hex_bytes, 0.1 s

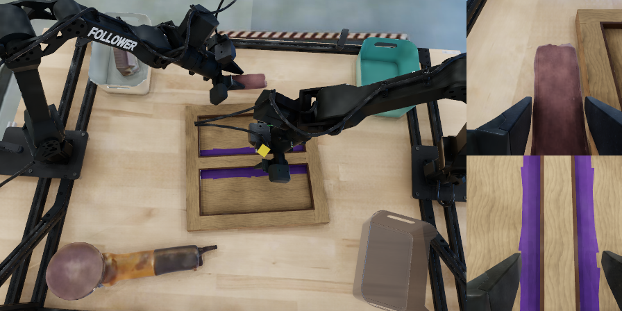R 65 731 283, -48 87 -4, -7 1 100, 56. L 23 719 482, 77 64 5, 7 -1 -100, 38. Camera 795, 1 93 36, 100 -1 0

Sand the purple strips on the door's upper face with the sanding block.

8F07FD87180878B8024DD7E2732865800800800FFF
